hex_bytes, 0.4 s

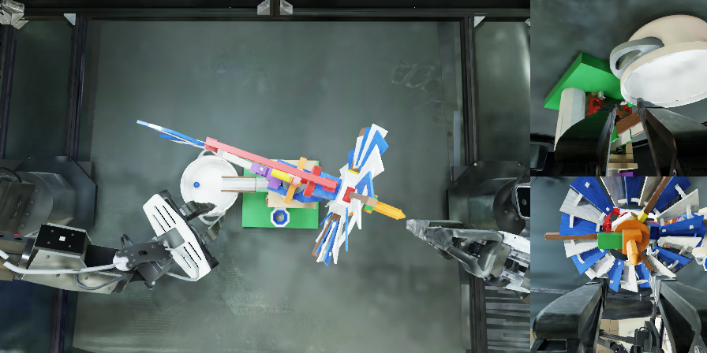R 192 419 -30, -91 -2 41, 3 99 11, 34. L -103 605 -13, 39 86 31, -60 -2 80, 18. Camera 694, -2 100 9, 100 2 0

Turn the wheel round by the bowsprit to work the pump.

7FA8017B28008008006B7800800800800800800B21
